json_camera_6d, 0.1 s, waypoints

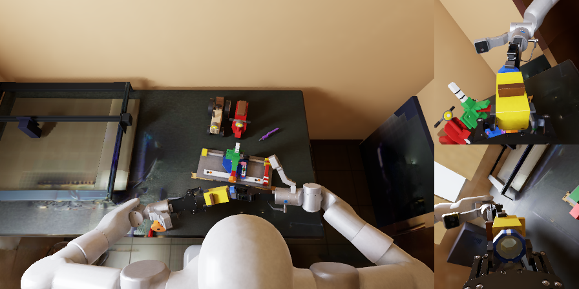R 71 174 1022, -98 -3 22, 22 -17 96, 44. L -40 196 1038, 97 -24 2, 23 97 12, 46. Camera 1191, 0 -42 -91
{"right": {"position": [0.071, 0.174, 1.022], "rotation": [-0.013, -0.985, -0.171, 0.220, -0.169, 0.961], "gripper": 0.044}, "left": {"position": [-0.040, 0.196, 1.038], "rotation": [0.043, 0.111, -0.993, 0.233, 0.965, 0.118], "gripper": 0.046}}

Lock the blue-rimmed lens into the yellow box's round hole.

{"right": {"position": [0.062, 0.177, 1.024], "rotation": [-0.018, -0.984, -0.178, 0.221, -0.178, 0.959], "gripper": 0.000}, "left": {"position": [-0.040, 0.197, 1.038], "rotation": [0.042, 0.111, -0.993, 0.233, 0.965, 0.118], "gripper": 0.001}}
